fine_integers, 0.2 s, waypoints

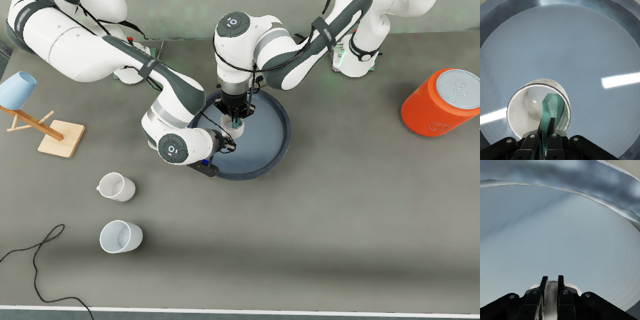R 435 -52 153, -46 23 -86, -45 -89 0, 15. L 392 -12 221, 5 -5 -100, 26 96 -3, 7. Camera 799 40 936, -34 -5 -94, 0 100 -5
43490,-5186,15281,-28359,6704,7809,1522,39205,-1248,22077,4068,30578,-622,711

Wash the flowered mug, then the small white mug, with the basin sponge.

43491,-5386,15281,-28403,6683,7801,0,39576,-1583,22188,9373,29419,-234,0
